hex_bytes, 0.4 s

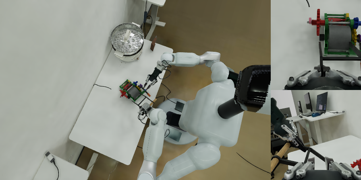R 73 1098 267, -58 22 -78, -76 21 62, 24. L 35 1129 127, -34 89 30, 70 2 72, 6. Camera 1336, 0 97 23, 100 0 0

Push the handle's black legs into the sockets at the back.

800800800800800800BE277D8AF8807B37B985DFFF
